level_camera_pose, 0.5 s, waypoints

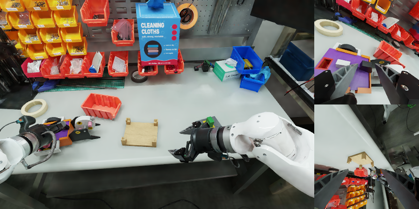R 69 522 324, -62 68 38, -53 -1 -85, 84. L -396 571 418, 8 56 82, 89 -40 19, 42. Camera 658, 0 73 69, 100 0 0
R517631331438568538447499415084 L401643355508556582589460519042

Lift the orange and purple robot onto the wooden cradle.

R517631331438568538447500415084 L401645356507557582589460520042
